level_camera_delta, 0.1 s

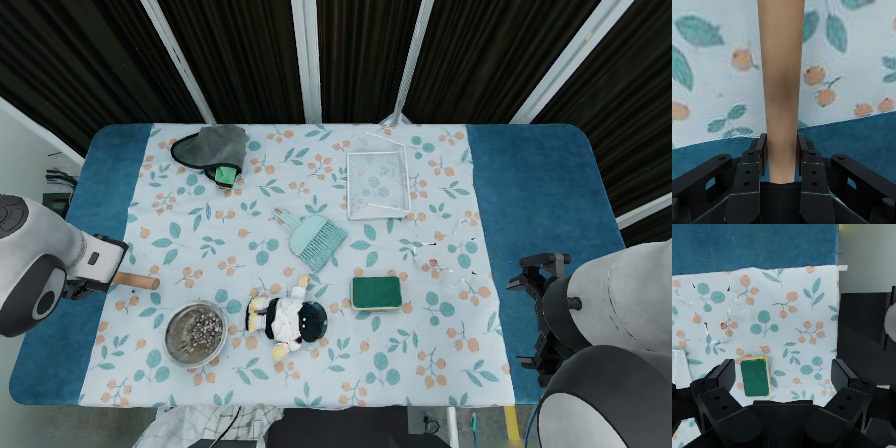R 246 439 37, 0 100 1, -6 1 -100, 85. L -501 676 156, -25 97 1, -18 -4 -98, 25. Camera 746, 0 93 37, 100 0 0

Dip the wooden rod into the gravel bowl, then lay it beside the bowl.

L502522505506499509476
